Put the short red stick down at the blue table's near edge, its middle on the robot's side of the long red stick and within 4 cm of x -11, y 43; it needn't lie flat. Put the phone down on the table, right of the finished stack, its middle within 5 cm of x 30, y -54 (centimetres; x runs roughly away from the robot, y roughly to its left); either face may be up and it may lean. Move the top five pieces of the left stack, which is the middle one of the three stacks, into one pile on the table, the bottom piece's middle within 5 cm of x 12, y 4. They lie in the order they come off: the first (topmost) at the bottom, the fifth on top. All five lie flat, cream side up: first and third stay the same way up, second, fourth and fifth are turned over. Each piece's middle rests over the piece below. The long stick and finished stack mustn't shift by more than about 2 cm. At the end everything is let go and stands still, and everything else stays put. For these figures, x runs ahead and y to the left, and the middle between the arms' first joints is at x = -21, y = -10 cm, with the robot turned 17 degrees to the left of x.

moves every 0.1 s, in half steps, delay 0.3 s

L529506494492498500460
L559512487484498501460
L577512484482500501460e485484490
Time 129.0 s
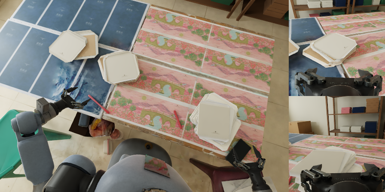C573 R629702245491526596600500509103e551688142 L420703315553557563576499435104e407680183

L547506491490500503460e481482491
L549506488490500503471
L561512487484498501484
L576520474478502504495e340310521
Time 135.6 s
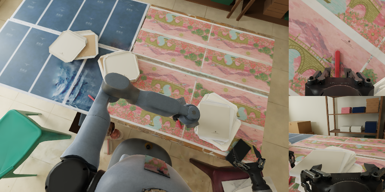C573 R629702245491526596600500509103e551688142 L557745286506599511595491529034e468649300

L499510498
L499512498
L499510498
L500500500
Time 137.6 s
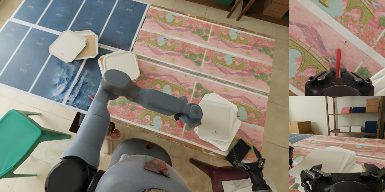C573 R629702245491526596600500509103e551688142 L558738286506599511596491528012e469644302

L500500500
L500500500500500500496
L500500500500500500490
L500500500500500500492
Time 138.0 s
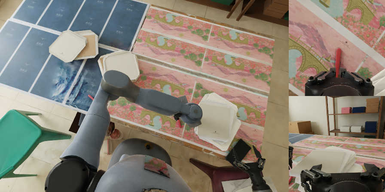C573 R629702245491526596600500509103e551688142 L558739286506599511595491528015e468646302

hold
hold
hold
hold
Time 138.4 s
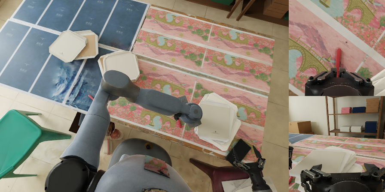C573 R629702245491526596600500509103e551688142 L558739286506599511595491528007e468646302

L501504498500502500525
L503508495500504500525
L503510495500504500518
L501508498500504500505
L501508498
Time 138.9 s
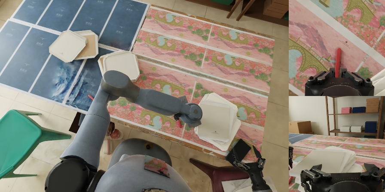C573 R629702245491526596600500509103e551688142 L558739286506599511596491528020e468646302

L503510497500504500500
L503512495
L502508499
L502508499500504500500
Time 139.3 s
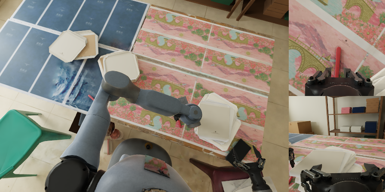C573 R629702245491526596600500509103e551688142 L558740285506599511596491526031e469646301

L504510499
L503512497
L501508498
L500508500
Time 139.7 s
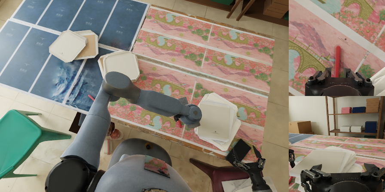C573 R629702245491526596600500509103e551688142 L559742285507599510597491523031e469647301

L500510500
L500514500
L500508500
L500508500
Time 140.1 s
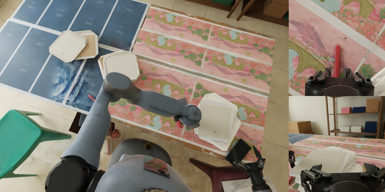C573 R629702245491526596600500509103e551688142 L559744284507599510597491523031e470648301

L502510499
L500512500
L500512500
L500512500
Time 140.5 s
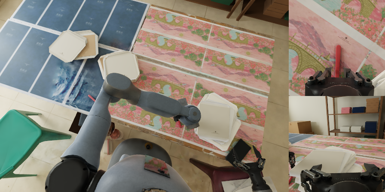C573 R629702245491526596600500509103e551688142 L559745284507599510597491523031e470649300

L500508500
L500508500
L500500500
hold
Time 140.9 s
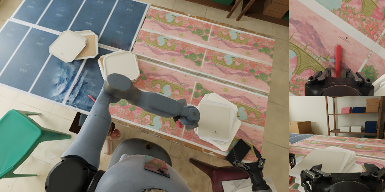C573 R629702245491526596600500509103e551688142 L559747284507599510597491522031e470649300

hold
hold
L500502500500500500477
L500504500500502500477
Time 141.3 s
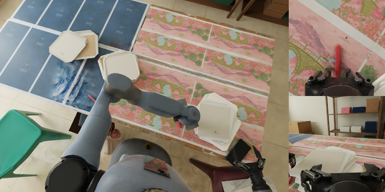C573 R629702245491526596600500509103e551688142 L559747284507599510597491523032e470649300

L500504500500502500484
hold
hold
hold
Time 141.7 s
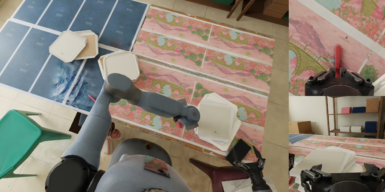C573 R629702245491526596600500509103e551688142 L559747284507599510597491522013e470649300

L500498500
L500494500
L500480500
L500468500
L502456501
L502452501
L502468501
L501486502
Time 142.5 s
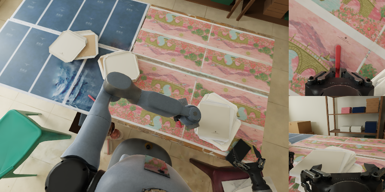C573 R629702245491526596600500509103e551688142 L559744284506599510597491521012e470647301

hold
Le495508497
Le497508497
hold
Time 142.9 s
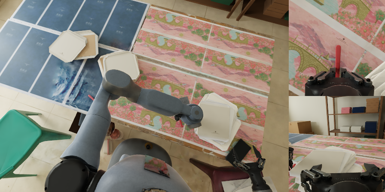C573 R629702245491526596600500509103e551688142 L559739284507599510597491521012e470644302

hold
hold
hold
hold
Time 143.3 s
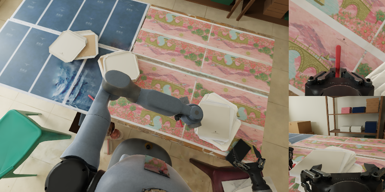C573 R629702245491526596600500509103e551688142 L559739285507599510597491522012e468645302

hold
L472498504500496500500
L443494510500492500500
L427492515500490500500
L458492506
L460492505502496499500
L445492510502494499500
L428492517500492500500
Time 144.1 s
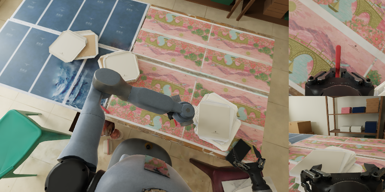C573 R629702245491526596600500509103e551688142 L548738287506599510596491527012e459644304

L459494508
L460492507500496500500
L445490510500492500500
L428490517502490499500
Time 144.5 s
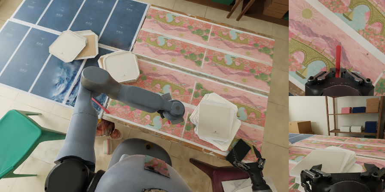C573 R629702245491526596600500509103e551688142 L537737289505599511595491531012e448643304

L460494505
L460494505500496500500
L445494510500492500500
L427492515500490500500
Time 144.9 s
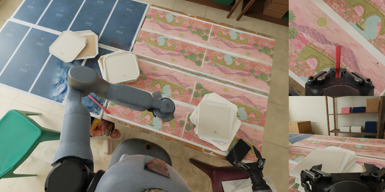C573 R629702245491526596600500509103e551688142 L526735291505599511593491535012e437641304

L460494505e459478495
L460496505499496498500e460476493
L444494508502492499500
L424496510500490500500
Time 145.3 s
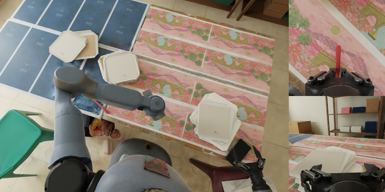C573 R629702245491526596600500509103e551688142 L515734293504599511591492540012e425638302

L459496503
L457498504500494500500
L445498503500492500500
L426500509500490500500
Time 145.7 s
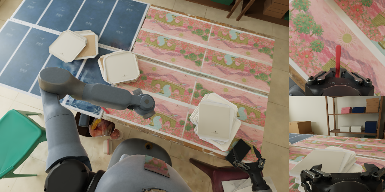C573 R629702245491526596600500509103e551688142 L504733295504599512589491545012e414634298

L459498503
L458500500500494500500
L442500502500492500500
L424502505500488500500e442468458
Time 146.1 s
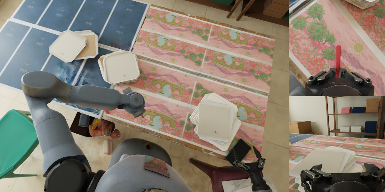C573 R629702245491526596600500509103e551688142 L492733297504599512586491550012e403631292

L459502501e469474480
L459500503500494500500
L443500504500492500500
L424502505500490500500
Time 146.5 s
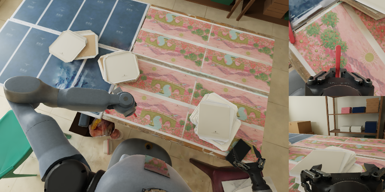C573 R629702245491526596600500509103e551688142 L482733297503599512583491554012e395628287

L459500501
L459502501500492500500e476478474
L444502502500490500500e468474461
L424504505501488502500
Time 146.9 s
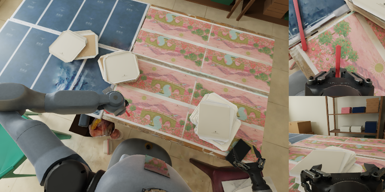C573 R629702245491526596600500509103e551688142 L470733298502599512580491559012e385624277

L459502501
L459502501500494500500
L443504504499492498500
L424506505500488500500
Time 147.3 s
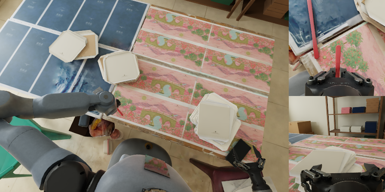C573 R629702245491526596600500509103e551688142 L458734299501599512576491564012e378620269

L456504504500492500500
L457504502500492500500
L440504503502490499500
L422508504501486502500
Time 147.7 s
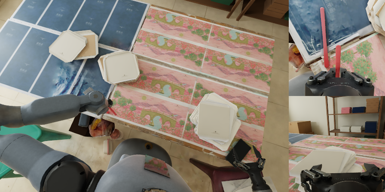C573 R629702245491526596600500509103e551688142 L447735299501599512573491568012e373618259

L455506503500492500500
L454506505500492500500
L438508503500492500500
L422510504501488502500
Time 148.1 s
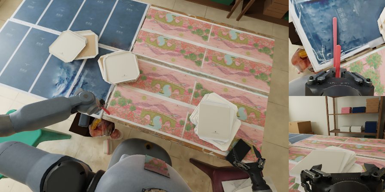C573 R629702245491526596600500509103e551688142 L437735299500599512569491572012e369616250

L452506501500492500500e490508459
L456514504500494500500e493512467
L450518514502494499500
L441520513501492502500
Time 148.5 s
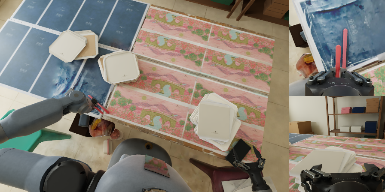C573 R629702245491526596600500509103e551688142 L425737299499599512564491576012e366614241

L452516508500494500500
L467520507
L474524505
L483522505
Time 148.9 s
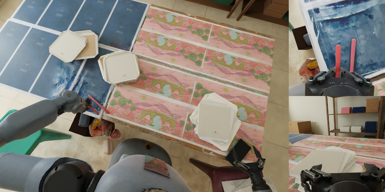C573 R629702245491526596600500509103e551688142 L415740301499599513561491578012e365615236

L486518502
L488516503
L490514503
L492512502e500510500
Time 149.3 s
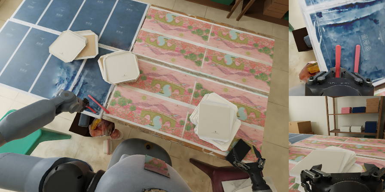C573 R629702245491526596600500509103e551688142 L411743302499599513561490579012e365615236

L492510500e499512498
L491508507
L491508507
L497506503
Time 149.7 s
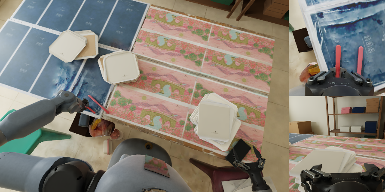C573 R629702245491526596600500509103e551688142 L409746302499599512561491579012e366616237

hold
hold
hold
L501500502500500500540
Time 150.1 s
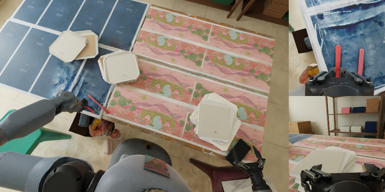C573 R629702245491526596600500509103e551688142 L408747302499599513561491579012e366616237

L498498501500500500540
L498484501500500500540
L498472501500500500539
L511446509502500499527
L520424513502500499515
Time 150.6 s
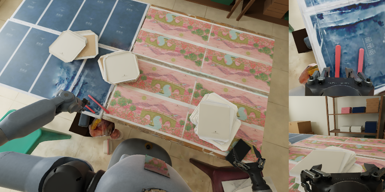C573 R629702245491526596600500509103e551688142 L409747302499599513561491579041e366616237

L520448513
L512482505e499514490
Le500512494
hold
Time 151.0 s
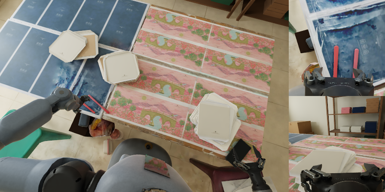C573 R629702245491526596600500509103e551688142 L409737303498599512560491579079e365618230

hold
hold
hold
R510512491488510503500
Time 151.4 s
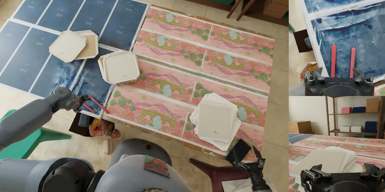C573 R629702245491526596600500509103e551688142 L410735304499599513560490579079e365619228

R519526480479522508500
R519528474475524507500e484462446
R518526474473524508500e493456440
R514528475471522508500
R513526480476522509500
R515526479476524509500e500474471
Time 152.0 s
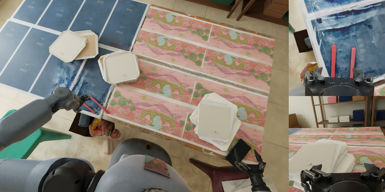C573 R633707241504540592600506493103e548684137 L410735303499599513560490579079e365619228

R516528477475524507500e508468464
R512528478473520508500
R513528482476522509500
R519528486475524507500
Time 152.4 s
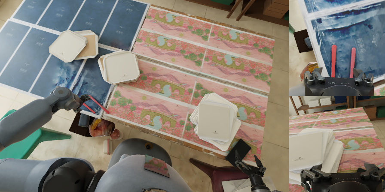C573 R638713236516557581596510473103e548678130 L410735303499599513560490579079e365619228

R512540478471522508500e641330397
R507556475468522511500e649348438
R508562477468522511500e637390483
R509562489472520510500
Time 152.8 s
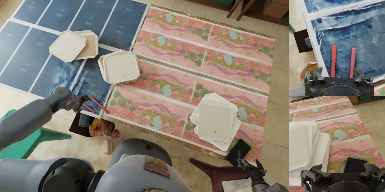C573 R643718233526570567589510455103e560665119 L410735303499599513560490579079e365619228

R510558499476518509500
R510542505483512507500e573486531
R510532507488508503500e560486527
R509532504490508503500
